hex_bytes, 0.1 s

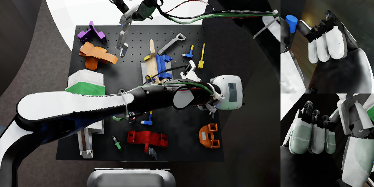R -36 451 406, -38 88 -28, 83 19 -53, 9, tips 41 88 66, 43 57 73, 23 76 1, 39 72 -12, 53 71 -25. L 203 679 254, 3 97 -23, 99 1 15, 15, tips 34 -92 74, 36 -56 80, 15 -76 10, 30 -76 -4, 44 -76 -15. Camera 700, -2 92 39, 100 3 0

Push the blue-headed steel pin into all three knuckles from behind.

800800800800800800FFF8008008008008008008008008008008008008008008007E87FA7AF800800800FFF800800800800800800800800800800800800800800800
